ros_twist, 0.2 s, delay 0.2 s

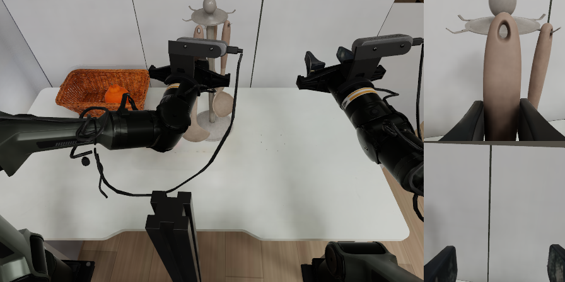R 345 -274 386, 99 13 -1, 13 -99 3, 62. L 376 -8 363, 98 -19 -8, -19 -98 0, 22. Camera -138 -34 711, 63 -1 -78, -1 -100 0

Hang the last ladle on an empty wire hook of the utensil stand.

right_twist: {linear: {x: 0.000, y: 0.000, z: 0.000}, angular: {x: 0.00, y: 0.00, z: 0.00}}
right_gripper: {position: 0.062}
left_twist: {linear: {x: 0.030, y: -0.003, z: -0.004}, angular: {x: 0.00, y: 0.02, z: 0.01}}
left_gripper: {position: 0.000}
